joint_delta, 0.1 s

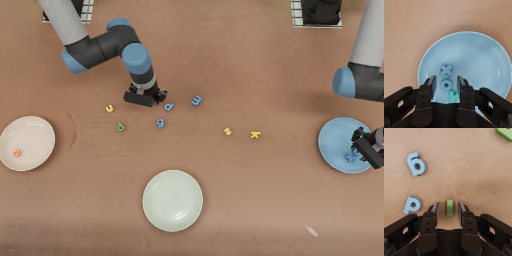R joints -150 -61 110 -139 -90 42, 427 -127 31, 1 1 -100, -21 -98 -1, 30. L joints -188 -63 101 -127 -90 45, 615 572 82, -1 0 -100, -80 -60 1, 34. Camera 876 51 1055, -32 -3 -95, -3 100 -2

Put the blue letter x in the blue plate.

R500507502496500500501 L499497499500500500499
